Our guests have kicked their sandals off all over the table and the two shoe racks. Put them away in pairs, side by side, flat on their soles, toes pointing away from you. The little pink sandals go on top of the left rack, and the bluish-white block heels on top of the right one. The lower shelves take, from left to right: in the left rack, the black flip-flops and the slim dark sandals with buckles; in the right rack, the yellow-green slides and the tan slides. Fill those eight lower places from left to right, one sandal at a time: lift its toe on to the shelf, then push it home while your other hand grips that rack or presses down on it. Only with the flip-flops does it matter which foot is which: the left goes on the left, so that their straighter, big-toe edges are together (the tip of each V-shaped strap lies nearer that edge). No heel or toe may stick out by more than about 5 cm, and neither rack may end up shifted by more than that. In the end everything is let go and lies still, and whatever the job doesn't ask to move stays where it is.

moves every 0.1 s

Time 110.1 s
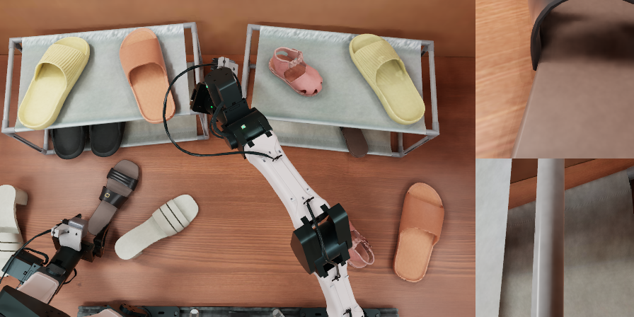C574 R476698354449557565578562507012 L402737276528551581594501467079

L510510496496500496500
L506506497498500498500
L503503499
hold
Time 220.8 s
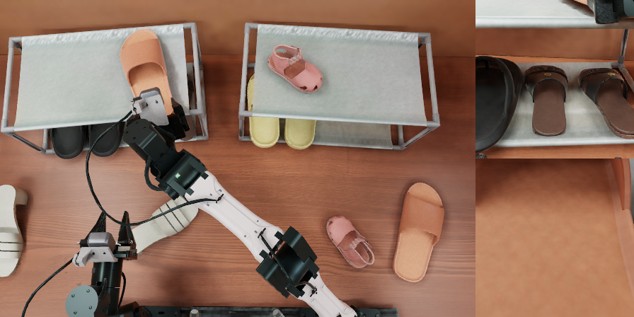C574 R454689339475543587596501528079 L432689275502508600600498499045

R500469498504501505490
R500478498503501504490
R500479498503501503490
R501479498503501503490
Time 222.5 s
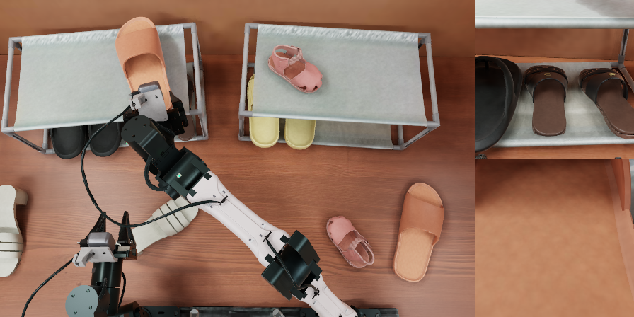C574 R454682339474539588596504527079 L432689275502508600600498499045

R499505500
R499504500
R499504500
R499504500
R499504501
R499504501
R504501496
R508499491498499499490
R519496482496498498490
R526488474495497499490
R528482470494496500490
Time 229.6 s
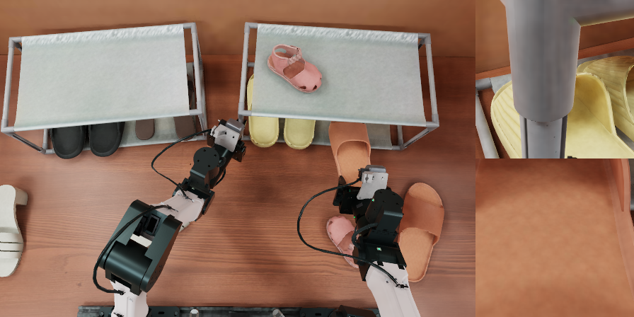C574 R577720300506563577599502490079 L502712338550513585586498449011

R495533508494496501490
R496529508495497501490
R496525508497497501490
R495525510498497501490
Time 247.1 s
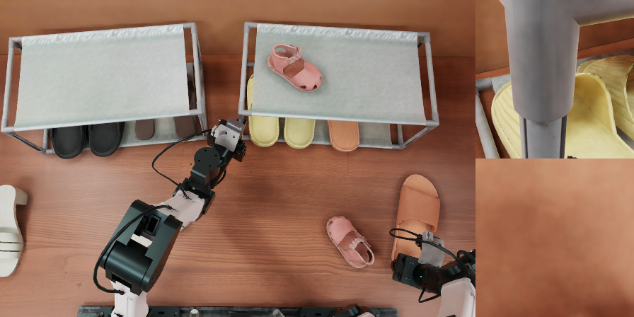C574 R610741243496599513594508468068 L502712338550513586587499450011

R514461505502500494490
R519466508503500492490
R520475509504500491490
R516483506503500493490
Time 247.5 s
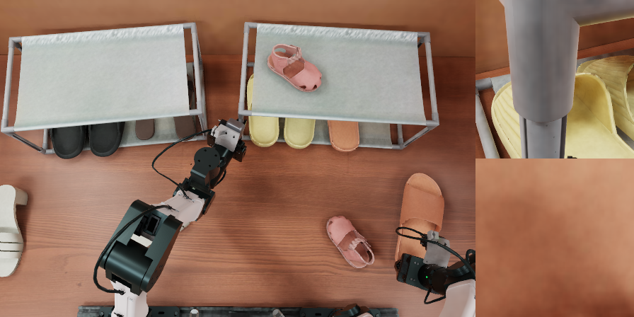C574 R611735243497599513594508468067 L502712338550513586587499450011

R513485505502500494490
R513485505502500494490
R514485505502501494490
R512487505502500494490
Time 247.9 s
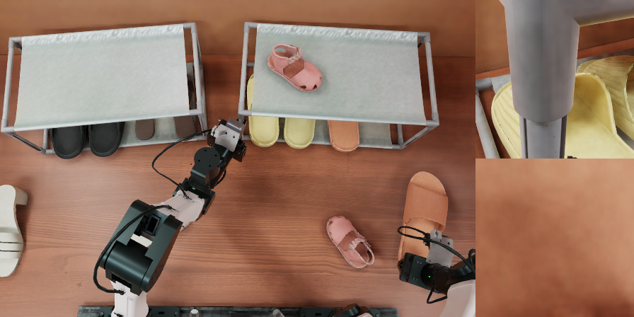C574 R613733244500599514595505468067 L502712338550513586587499450011

R508492503502500496490
R503496501
R502498501
R502499501
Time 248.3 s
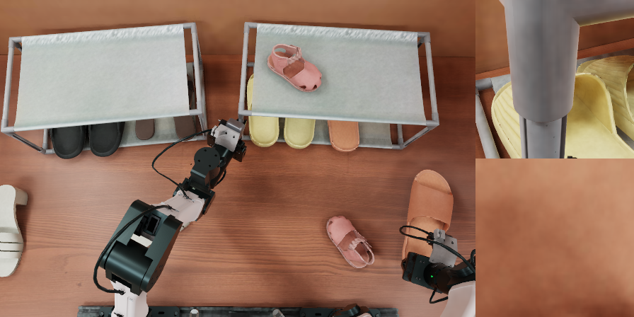C574 R614732244502599515595503468067 L502712338550513586587499450011

hold
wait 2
R500509500
R500515500
R497520498
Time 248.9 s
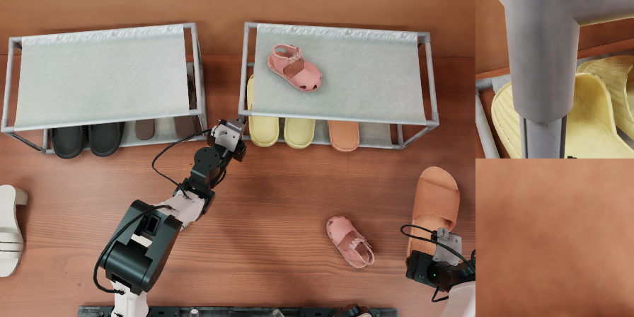C574 R617731246507598518595499468067 L502712338550513586587499450011

R489526494497500505490
R486528493496500506490
R486526493497500506490
R487523493497500506490
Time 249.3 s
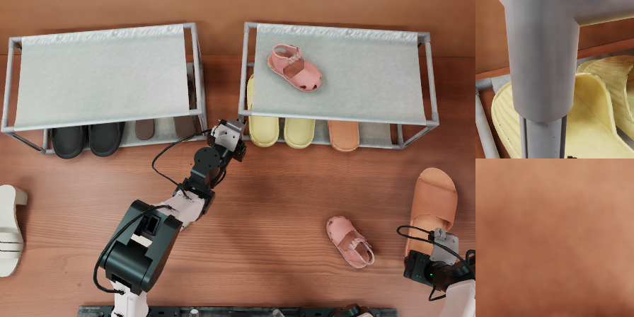C574 R618735246507598518595499468067 L502712338550513586587499450011

R486523493497500506490
R487523493497500506490
R486523493497500506490
R486520493497500506490
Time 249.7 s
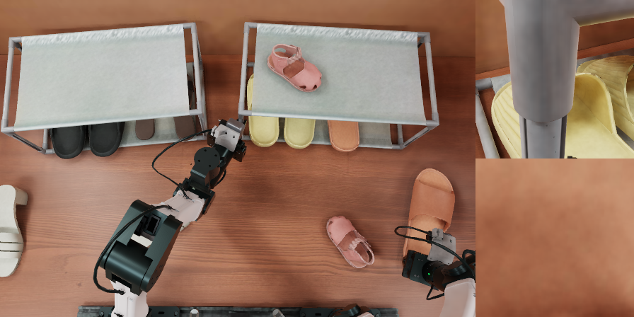C574 R618738246507598518595499468067 L502712338550513586587499450011

R486517493497500506490
R487515493497500505490
R487514494497500505490
R486514493497500505490
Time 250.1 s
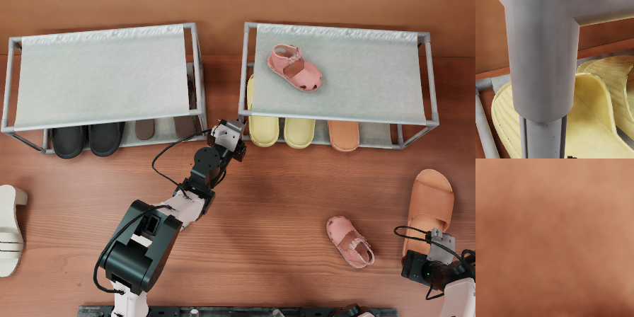C574 R617739246506598517595500468067 L502712338550513586587499450011

R486514493497500505490
R489512495498500504490
R494506498
R498502499
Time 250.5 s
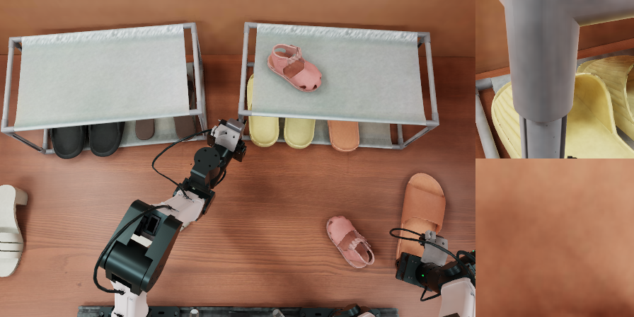C574 R615742244503599515595502468067 L502712338550513586587499450011

hold
hold
R499501500500500501526
R499500500500500500526
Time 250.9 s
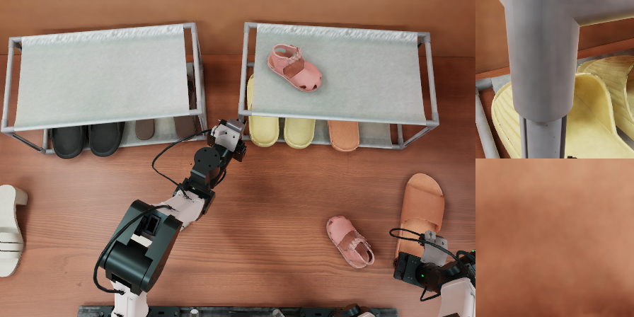C574 R615742244503599515595502468084 L502712338550513586587499450011

R499500500500500500516
hold
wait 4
R500500500506500499500
R500500500511500497500
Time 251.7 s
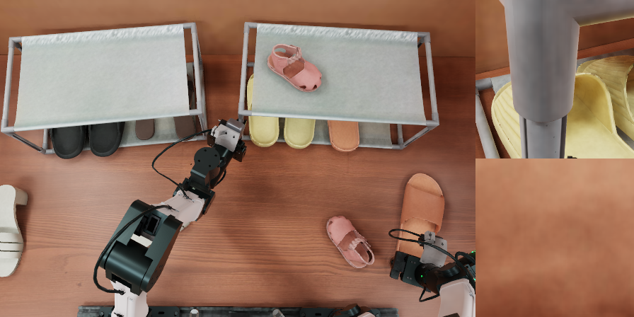C574 R615743244504598518594503467092 L502712338550513586587499450011

R500498501516499496500
R499498501517498495500
R499498501517497495500
R498498501517497495500
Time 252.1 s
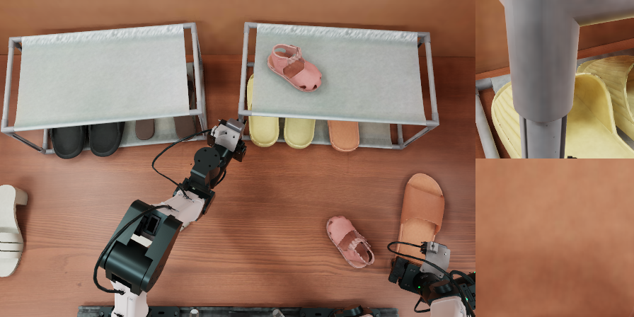C574 R615743244510593536594503466092 L502712338550513586587499450011

R498499501512496497500
R497499502506496499500
R498499502502497500500
R498499502
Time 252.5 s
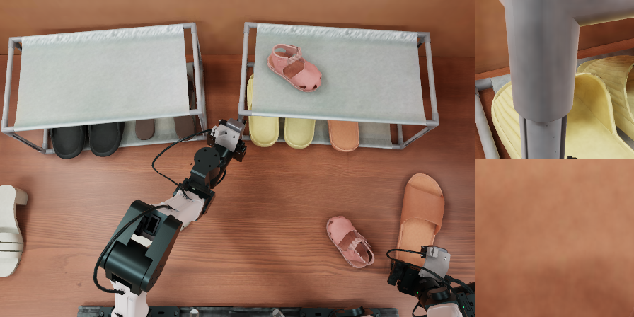C574 R615742244511590543595503468092 L502712338550513586587499450011

R500500505
R501500510
R503500513
R504500515
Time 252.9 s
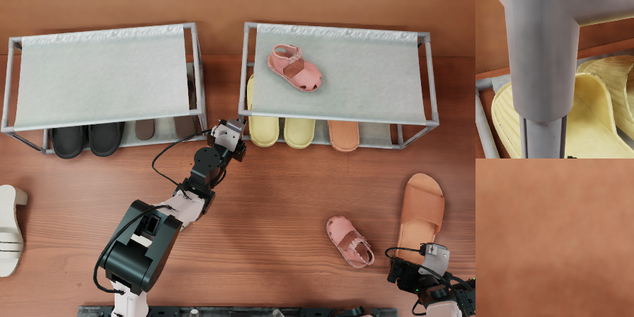C574 R615742246511589544595503470092 L502712338550513586587499450011

R505500514
R507500513
R507500511
R507500510
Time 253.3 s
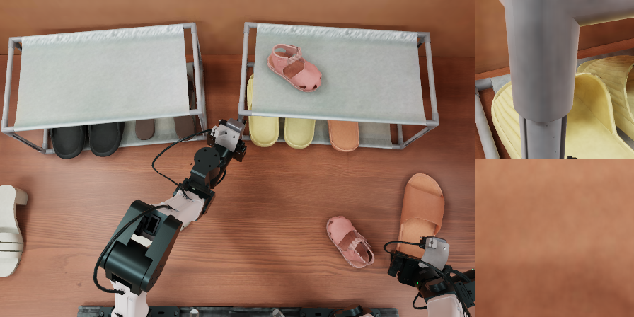C574 R616742250511589545596503471092 L502712338550513586587499450011

R506501507499503500500
R505501504
R504501502
R504501501
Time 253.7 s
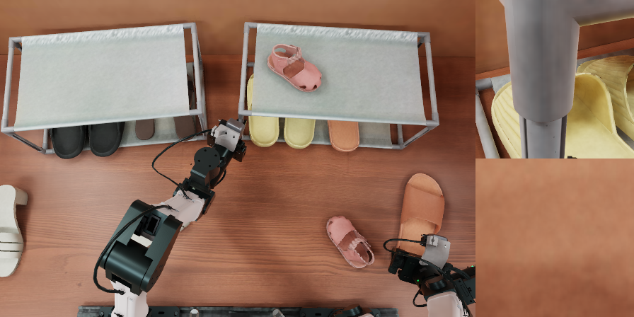C574 R617742252511588545595503470092 L502712338550513586587499450011

R503500498498502501467
R502500495498501501467
R501499495498501500477
R502499497499501500478
R502494497499501500478
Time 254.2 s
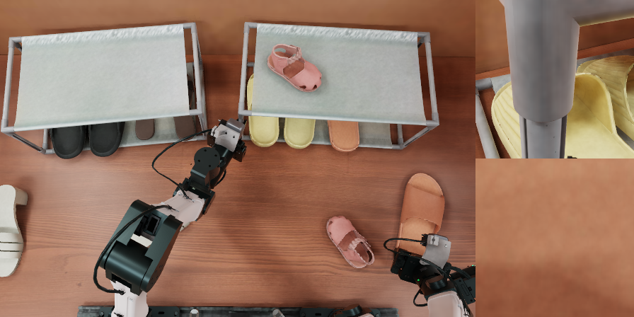C574 R617742252511589545595503469083 L502712338550513586587499450011

R502489497
R502482497
R504476498
R507469500501500496490
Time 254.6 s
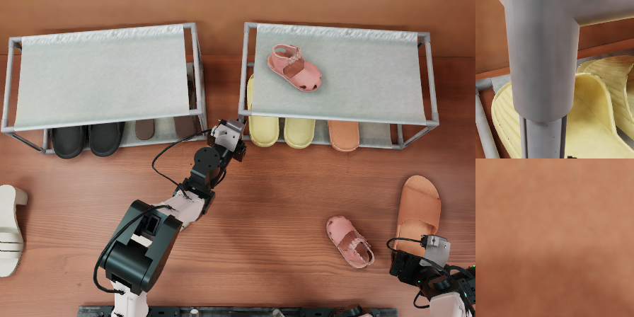C574 R613740250506591542595508469083 L502712338550513586587499450011

R510463503502500495490
R514468505503500493490
R516475507504500492490
R512483505503500494490
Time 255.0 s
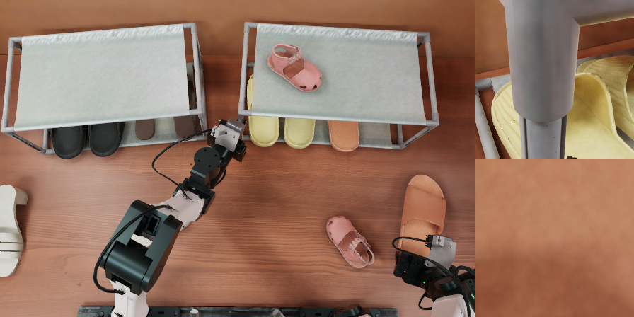C574 R614735249507591541595506469083 L502712338550513586587499450011

R510485504503500495490
R510485505504500495490
R510485505504500495490
R509487505503499496490
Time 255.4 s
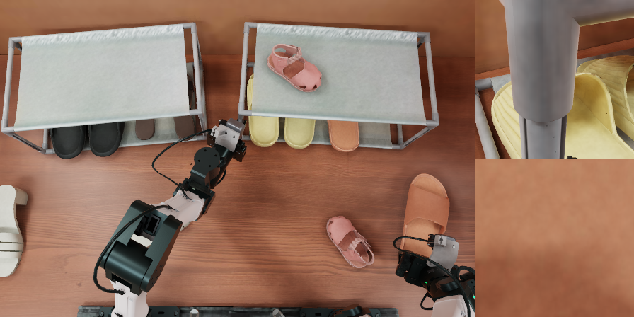C574 R616733250510590542595504469083 L502712338550513586587499450011

R505491504503499498490
R502496502
hold
hold
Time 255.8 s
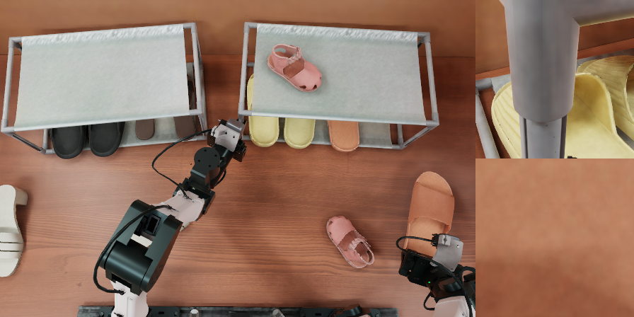C574 R617731251511589543595504469083 L502712338550513586587499450011

hold
hold
hold
hold
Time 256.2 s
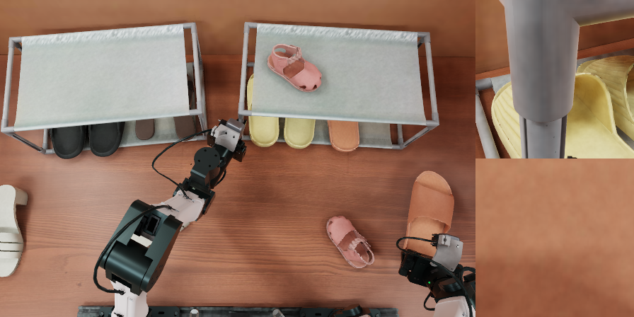C574 R617731251511589544595504469083 L502712338550513586587499450011

R495495501499499500490
R491491502499497501490
R479477507498493503490
R469466513497489504490
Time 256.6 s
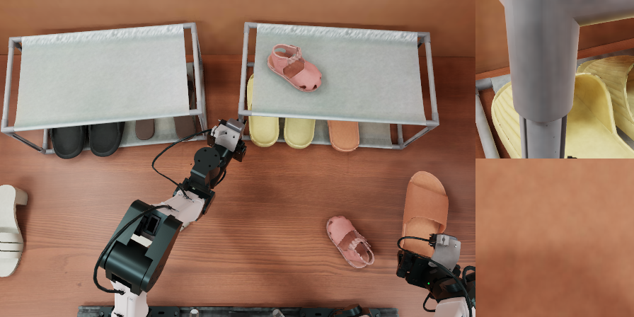C574 R611727251504591542596509473083 L502712338550513586587499450011

R471466518497487503490
R480472519498489502490
R484482521497490503490
R483487523496491504490
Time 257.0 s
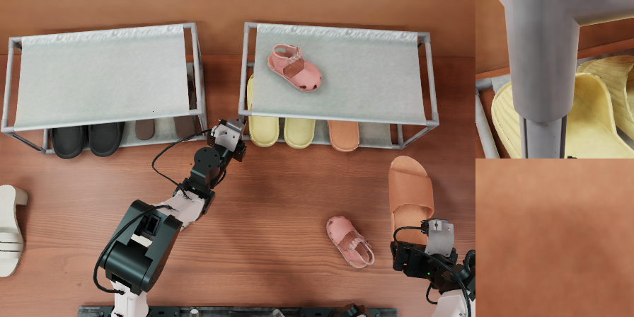C574 R603716258495591541599511488083 L502712338550513586587499450011

R483493526496492504490
R483498526496493503490
R486502527496495502490
R489504528496497501490
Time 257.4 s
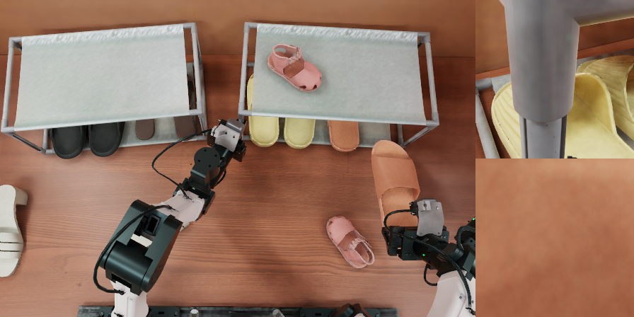C574 R598713268488591539599513500083 L502712338550513586587499450011

R495506533492501499490
R500506538489504497490
R504508541487506496490
R506508527489507496490
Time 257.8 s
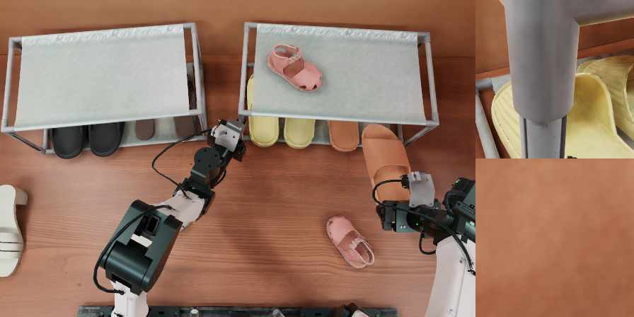C574 R597713281488594532599512502083 L502712338550513586587499450011

R507510521487510494490
R507512521485511493490
R506516523485511492490
R506519520485511492490
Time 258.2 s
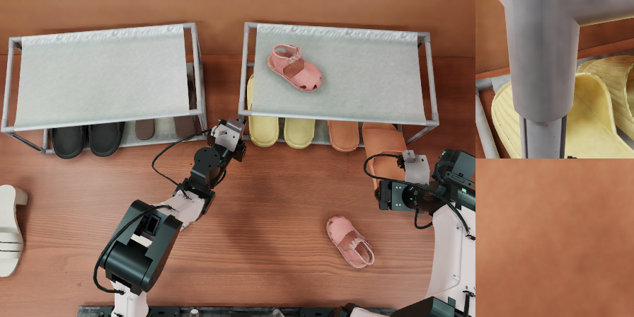C574 R597715289493598521600508495083 L502712338550513586587499450011

R507520514489509493490
R507521514493507495490
R507521514496505496490
R505521517497503496490
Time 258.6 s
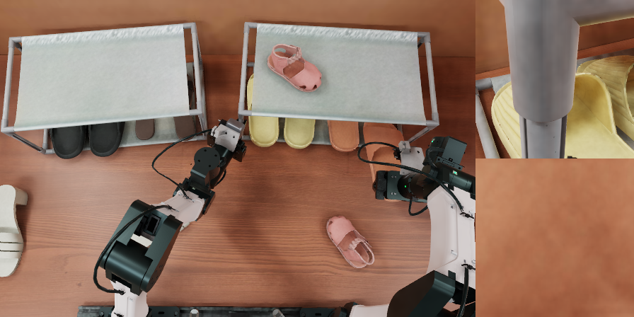C574 R599720294496599516599506490083 L502712338550513586587499450011

R503521516497502496490
R502520516497502497490
R502519514498502497490
R503518513499502497490
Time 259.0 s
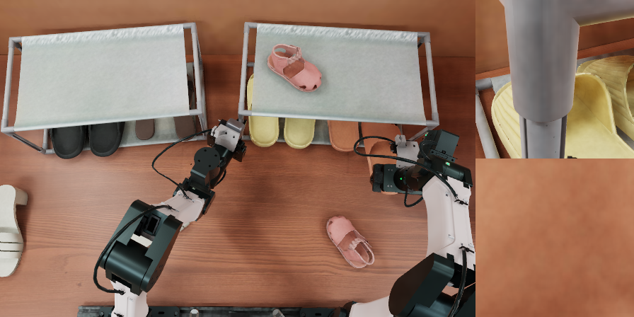C574 R599724299496599517599505490083 L502712338550513586587499450011

R502519514501502497490
R502521517503502497490
R500524519503502498490
R497528517501502499490
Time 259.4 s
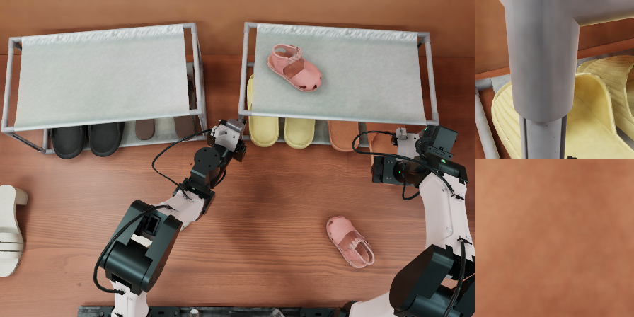C574 R602726307500597525599503489082 L502712338550513586587499450011

R495526508
R494523508498501500490
R496519510500501500490
R496519512
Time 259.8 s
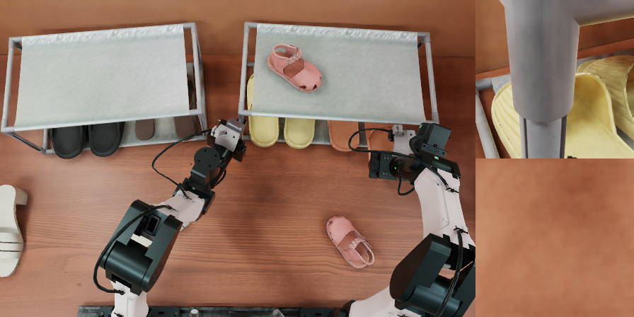C574 R602730311500596528599503490082 L502712338550513586587499450011

R496519509501502500490
R496518509503502500490
R496517506503502500490
R494520501503502500490
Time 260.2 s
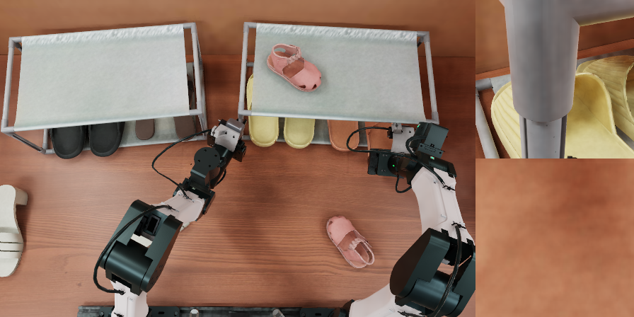C574 R603732315501594534599502490082 L502712338550513586587499450011

R494521499504501501490
R493521495503501501490
R492518490
R494513490497502501490
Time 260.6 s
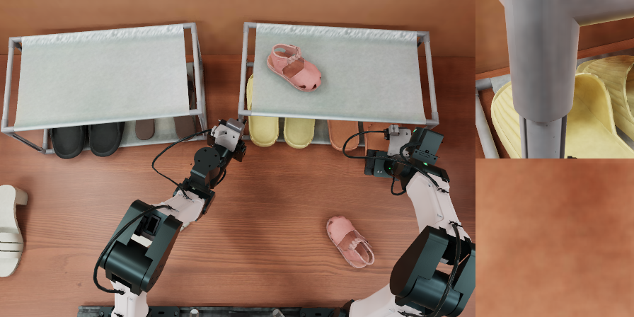C574 R602736316501592539600503491082 L502712338550513586587499450011

R496509492498502500490
R497508493498502500490
R497508493498502500514
R497506494498502500508
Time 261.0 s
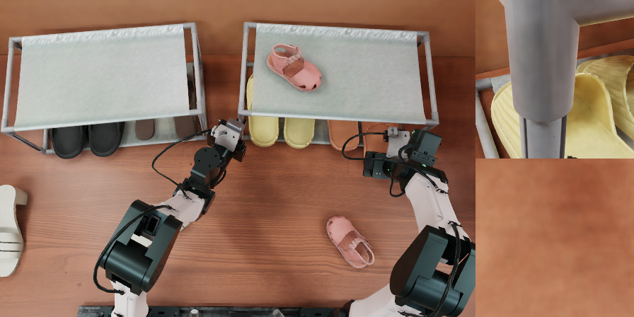C574 R601737315500592539599504490087 L502712338550513586587499450011

R498504496499502500506
R498503496
R499502497
hold
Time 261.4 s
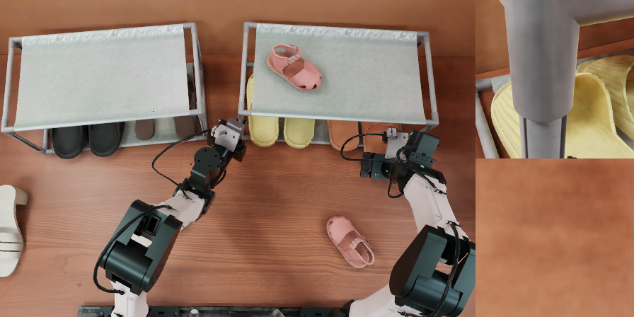C574 R601738314500592538599505488090 L502712338550513586587499450011

R501499500507500498500
R501500500514500498500
R500500498518500499500
R499502496518499501500
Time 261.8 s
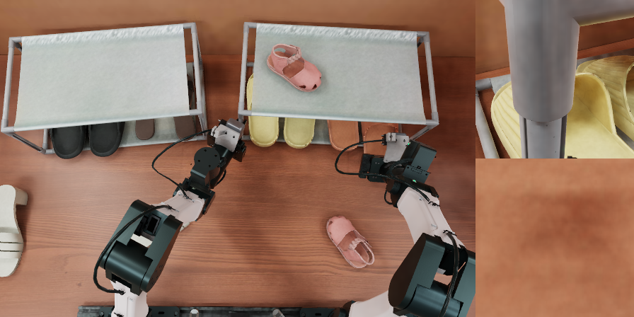C574 R601737317506583555599500489090 L502712338550513586587499450011

R498504496518499503500
R499504496518499503500
R499504496518499503500
R498505496518498504500
